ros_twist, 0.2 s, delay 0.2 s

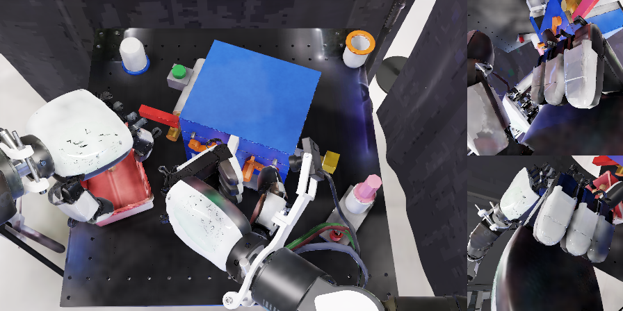R 367 -18 185, 62 -15 -77, -26 -97 -2, 54, tips 31 110 74, 32 31 80, 25 75 6, 39 75 -6, 52 74 -22. L 362 126 158, -14 -42 -90, 86 -50 10, 61, tips 21 -111 72, 20 -26 75, 23 -72 9, 39 -70 -3, 56 -67 -12. Camera 149 -8 721, 40 -1 -92, 0 -100 1

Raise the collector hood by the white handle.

right_twist: {linear: {x: 0.037, y: -0.001, z: -0.028}, angular: {x: 0.05, y: -0.09, z: -0.09}}
right_gripper: {position: 0.060}
right_thumb: {thumb_x: 0.000, thumb_y: 0.000, thumb_z: 0.000}
right_index: {index_x: 0.000, index_y: 0.000, index_z: 0.000}
right_middle: {middle_x: 0.000, middle_y: 0.000, middle_z: 0.000}
right_ring: {ring_x: 0.000, ring_y: 0.000, ring_z: 0.000}
right_little: {little_x: 0.000, little_y: 0.000, little_z: 0.000}
left_twist: {linear: {x: 0.065, y: 0.003, z: 0.010}, angular: {x: -0.02, y: 0.20, z: -0.32}}
left_gripper: {position: 0.067}
left_thumb: {thumb_x: 0.000, thumb_y: 0.000, thumb_z: 0.000}
left_index: {index_x: 0.000, index_y: 0.000, index_z: 0.000}
left_middle: {middle_x: 0.000, middle_y: 0.000, middle_z: 0.000}
left_ring: {ring_x: 0.000, ring_y: 0.000, ring_z: 0.000}
left_little: {little_x: 0.000, little_y: 0.000, little_z: 0.000}
